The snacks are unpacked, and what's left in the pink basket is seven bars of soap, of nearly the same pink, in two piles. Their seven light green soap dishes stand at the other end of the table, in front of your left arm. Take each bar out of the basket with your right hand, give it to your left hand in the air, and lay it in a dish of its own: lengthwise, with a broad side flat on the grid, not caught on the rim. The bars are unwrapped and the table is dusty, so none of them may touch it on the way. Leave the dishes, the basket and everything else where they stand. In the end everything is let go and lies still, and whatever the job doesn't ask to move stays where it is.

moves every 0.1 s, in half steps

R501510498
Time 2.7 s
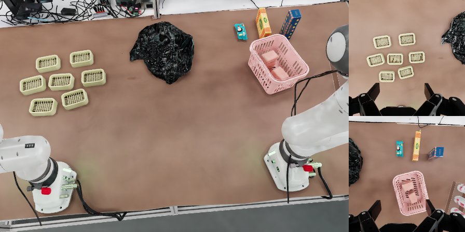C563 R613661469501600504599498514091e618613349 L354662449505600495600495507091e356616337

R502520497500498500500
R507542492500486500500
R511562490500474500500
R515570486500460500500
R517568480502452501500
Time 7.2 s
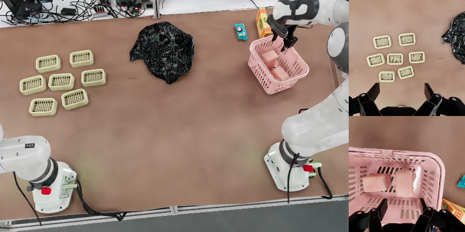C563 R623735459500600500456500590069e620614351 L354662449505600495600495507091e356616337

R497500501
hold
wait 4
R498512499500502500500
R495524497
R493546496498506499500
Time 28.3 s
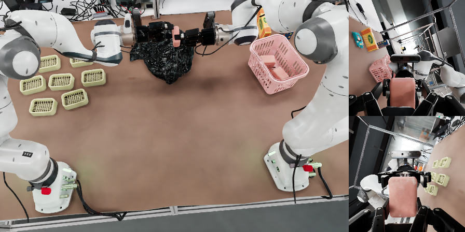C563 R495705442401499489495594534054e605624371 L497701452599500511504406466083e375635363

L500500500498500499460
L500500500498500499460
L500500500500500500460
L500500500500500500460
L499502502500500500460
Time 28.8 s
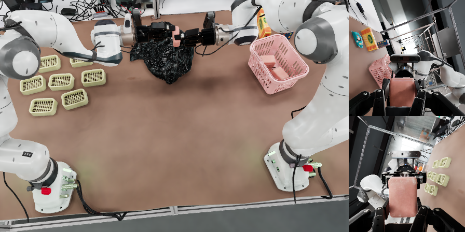C563 R495705442401499489495594534054e605624371 L497701452599500511504406466053e375635363

L499502502500500500460
L499502502500500500460
hold
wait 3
R500502500500500500514
R500502500500500500514
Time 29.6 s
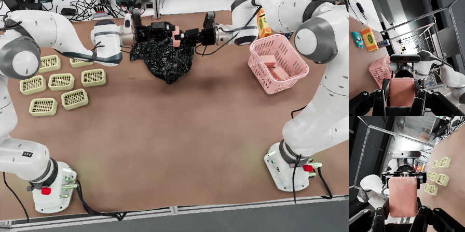C563 R495705442401499489495594534057e605624371 L497701452599500511504406466053e375635363

R500502500500500500514
R500502500500500500509
hold
R501504503 L505496499
R501504503 L505496499
R501504503 L505496499
L505496499
L505496499
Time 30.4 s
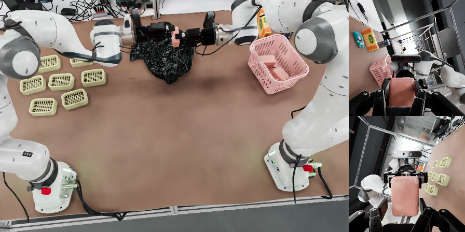C563 R495705442401499488495594534068e605624371 L496702452599500511504406467053e374635363

L504496500
R511504502 L496496500
R520504502 L487498499
R548504506 L462498498
R574502505502500497500 L438500495501500503490
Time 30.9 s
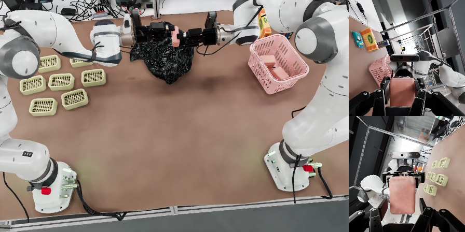C563 R498706443401500489496594534068e606624371 L496701453599499511503406467053e374635363

R588498504 L422502490
R597496498502500489500 L410506483507506511490
R599494490503498483500 L404510473509512520490
R598494484503498479500 L404512470512514523490
R597492479503498472500 L406514469513518529490
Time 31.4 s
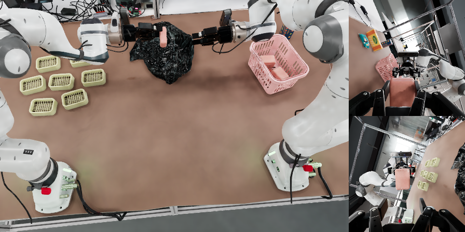C563 R516708445401508489503593536068e611621367 L481703453600505508507408462053e369632361

R596496476503498467500 L406518469514520534490
R595502473504500463500 L410524471516524540490
R595506473503500460500 L411528474516524540490
R595510471504502458500 L414532476516524540490
R595512471504502458500 L414534481516522540490
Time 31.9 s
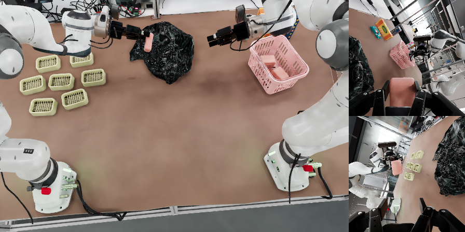C563 R534710442406531487524589539068e615616356 L466708450596527496521416450053e366628356

R595514471506502459500 L416536484517522541490
R595514471506502459500 L417536487517524541490
R595514471505502461500 L417536490517524541490
R595514471505502461500 L420536494517524541490
R596512472505502461500 L419536495517522541490
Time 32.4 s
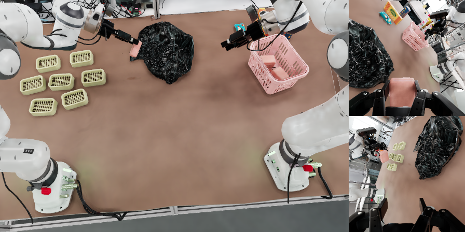C563 R552714437416554488544579543068e617612344 L451716448585550487532430436053e365626354

R595512473506502459500 L421536495517522541490
R595512473506502459500 L421536495517522541490
R595512473508504460500 L421534495517524541490
R595512473508504460500 L420534496519524542490
R595512473508504460500 L419534498519522542490
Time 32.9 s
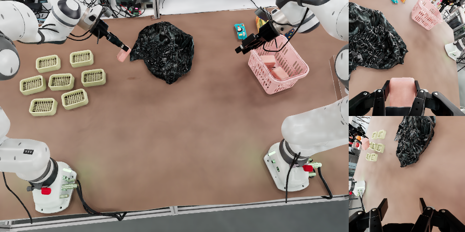C563 R570717433433573489562564546068e618611334 L437724447569571482536446424053e365625353

R597510474508502460500 L418534500520522540490
R596510476508502460500 L419536503522522541490
R595512478509502461500 L416538503524522542490
R594514480509502461500 L417538502524524542490
R593518481509502461500 L415538498525524540490
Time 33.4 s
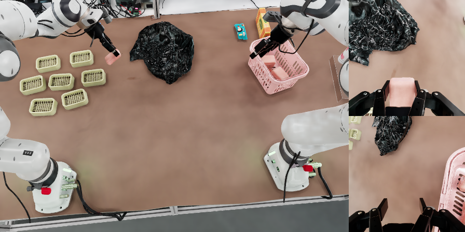C563 R589721429453588492575545548068e618611325 L424731447547586482535463414053e366624352

R594518484509502459500 L414538495525524540490
R594520487509502459500 L411538493525524540490
R592520490510502460500 L410536490525526540490
R593522493510502460500 L410534490525526540490
R592524495510502460500 L412532491525528540490
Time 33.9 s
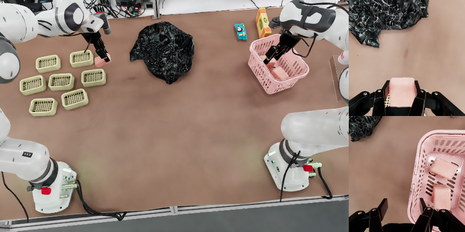C563 R607726427476597495584523550068e617611321 L409740447523597488528482406053e367623349

R593526497508500463500 L412532491524526538490
R588526501508500467500 L414530492522522534490
R580524504508500472500 L419526491518518527490
R562518505506502478500 L432518492515514521490
R552516506505502484500 L443510494511510516490
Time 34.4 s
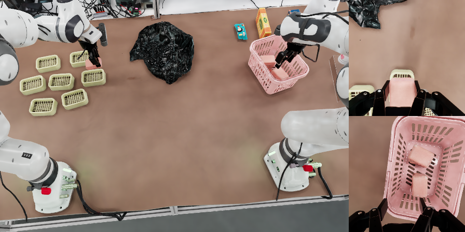C563 R622732427494600498586506551068e615611320 L397747446506600495520494402053e367622347

R541514509504502489500 L452506494511508513490
R538514511503500490500 L460502497510508511490
R533514511504500493500 L464500497509508508490
R528514512 L469498498508506507490
R523512512 L472496497508506507490
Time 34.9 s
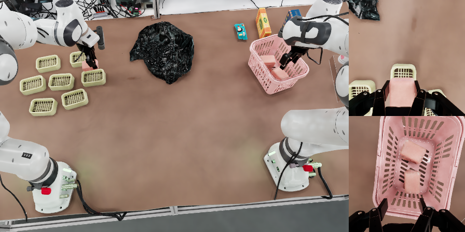C563 R628733426498600500587502550068e615611321 L392749446503600497519496402053e367622347

R522512513 L471496499508506507490
R522512513 L471496499506506506490
R524514514 L471496499506506506490
R522514513 L473494498506508506490
R518512513 L477492500506508506490
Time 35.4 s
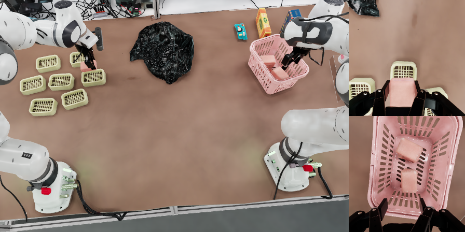C563 R630735427498600500587502549068e616611322 L390750445502600497519497402053e366622347

R513508513 L481492500507506504490
R509506512 L481490500507506504490
R509504512 L481490500507506504490
R507504511 L482490499507506504490
R504502509 L485490498504504505490
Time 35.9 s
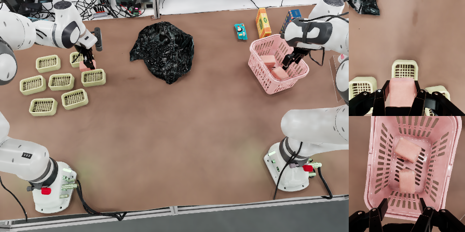C563 R632736428499600500586501550068e616611323 L388750446501600499517499401053e366621347

R503500507 L490492497
R501498505 L497494498
R500496504
R500496504
L503504502
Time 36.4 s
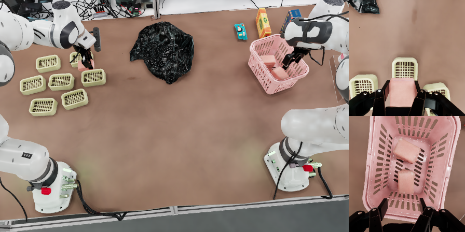C563 R632736428499600501586501551068e616611324 L387749445500600500516500401053e366620345

L503504502
L502504504
L501504503
L501504503
L501504503
L501504503
L501504503
L501504503
L501504503
L502502504
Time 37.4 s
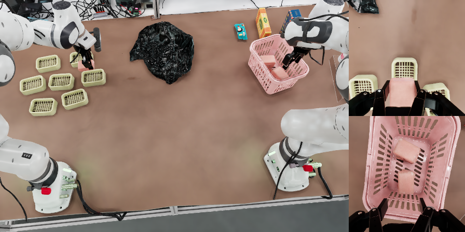C563 R632736428499600500586501551068e616611324 L387749445499600499516500401053e366620345

L502502504
L502500504
L501498505
L501498505
L501498505
R500510500 L502508504
R500520500 L501516503
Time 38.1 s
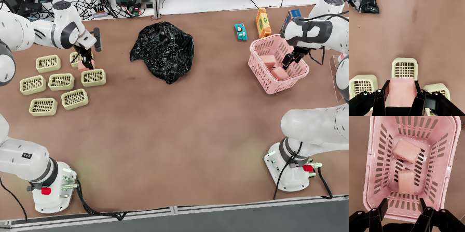C563 R632736428499600500586501551068e616611325 L388749445499600500516500401053e366621346

R500550500 L502544501
R501576503 L502568501
R502594504 L503580499
R502600501 L502576497
R500590500 L501562494
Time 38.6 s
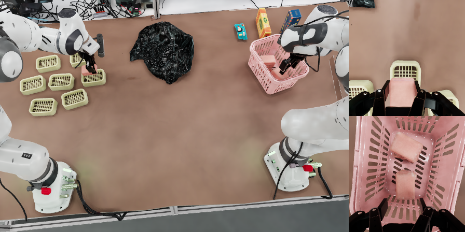C563 R632748429498600499586502551068e618611333 L388761446499600500516500401053e367624351

R500576500 L501542494
R500560500 L500528496
R500546500 L500518496
R499536497 L499514495
R499530497 L499512495
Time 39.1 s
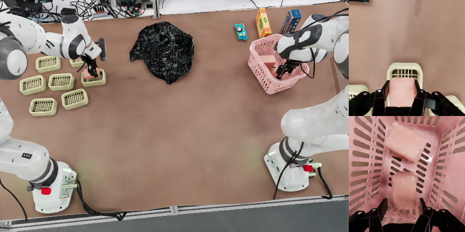C563 R632757429498600498586503551068e621612343 L388767446499600499516500401053e368627355

R500526496 L499512495
R500522496 L499510495
R500522496 L499512495
R499524495 L499514495
R499522495 L499512495
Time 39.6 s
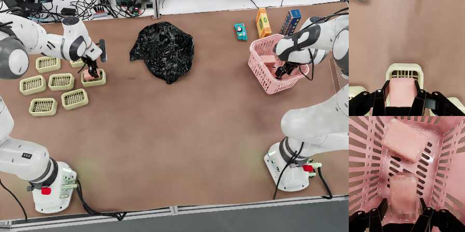C563 R632761429498600498586503551068e621613346 L388769446499600499516500401053e368628356

R500518493 L499510495
R500512493 L499506495
R500508496 L498502496
R500504496 L498500496
R500504496 L498498496
